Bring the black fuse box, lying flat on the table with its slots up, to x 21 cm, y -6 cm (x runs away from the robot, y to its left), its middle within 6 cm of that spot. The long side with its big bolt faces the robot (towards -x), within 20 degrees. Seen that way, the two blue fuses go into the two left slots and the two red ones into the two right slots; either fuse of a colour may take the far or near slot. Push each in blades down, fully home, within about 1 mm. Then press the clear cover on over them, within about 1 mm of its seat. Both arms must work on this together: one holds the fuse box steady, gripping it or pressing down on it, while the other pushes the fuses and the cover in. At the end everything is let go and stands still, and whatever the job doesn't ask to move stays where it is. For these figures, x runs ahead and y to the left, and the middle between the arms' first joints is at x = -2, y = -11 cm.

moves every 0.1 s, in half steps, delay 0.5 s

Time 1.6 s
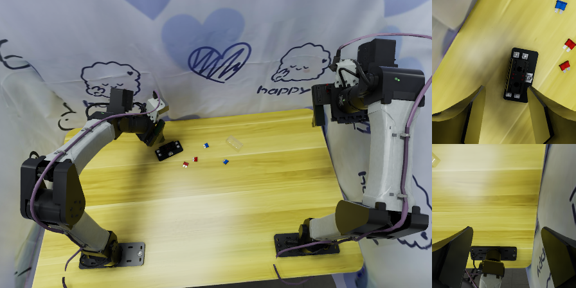C562 R577647346497589546600499509087 L449698364557572540560497420053

L522500496503512492500
L521502494501512492500
L521500494501510492500
L517502493499508494500
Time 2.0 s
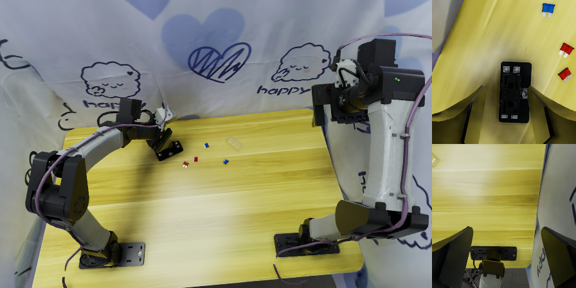C562 R577647346497589546600499509087 L455704364563567538551501414053

L513500493498506496500
L506500497
hold
hold
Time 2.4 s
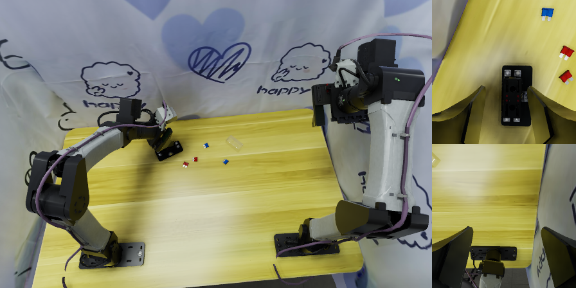C562 R577647346497589546600499509087 L456704364565565538549502413053

hold
hold
L498510498
L498522496500496500500
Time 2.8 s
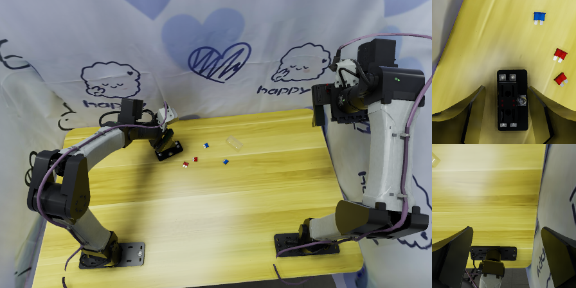C562 R577647346497589546600499509087 L458704363568564536546500411053

L499534494
L499546494
L498540500
L499530506
L499518506
L499516506
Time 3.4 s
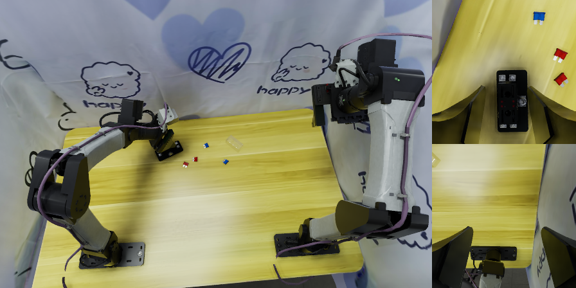C562 R577647346497589546600499509087 L458705363568564536546500411053

L498512502
L498510500
L498506500
L498506500
